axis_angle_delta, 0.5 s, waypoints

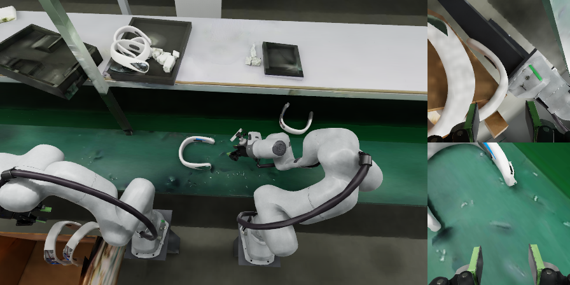R 401 -128 100, 33 55 -77, 83 -56 -4, 54. L -3 727 141, 2 -78 -63, 68 -45 58, 54. Camera -171 -46 1211, 49 2 -87, 5 -100 1

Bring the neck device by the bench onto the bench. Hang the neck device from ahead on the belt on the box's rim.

right position: 6.5 -9.9 -0.9; rotation: 0.04 -0.05 -1.00 22.9; gripper: 5.4
left position: 12.5 -9.6 -2.3; rotation: 0.07 -0.64 -0.76 35.0; gripper: 5.5
